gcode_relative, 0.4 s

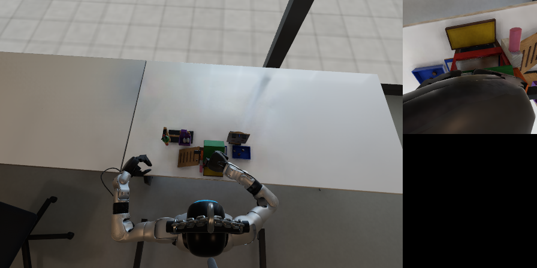R 305 -55 153, 24 -5 -97, 20 98 0, 15, tips -29 69 133, -26 87 123, -56 38 53. L 258 263 184, 3 -87 -49, 100 4 -2, 12, tips 28 73 126, 28 92 122, 58 42 50. Camera 26 15 1137, 40 1 -92, 3 -100 0

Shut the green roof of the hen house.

T1 G91 G1 X-0.1 Y0.1 Z0.3 A0.0 B0.0 C0.0 S0.0
T2 G91 G1 X0.0 Y0.0 Z0.0 A0.0 B0.0 C0.0 S18.0
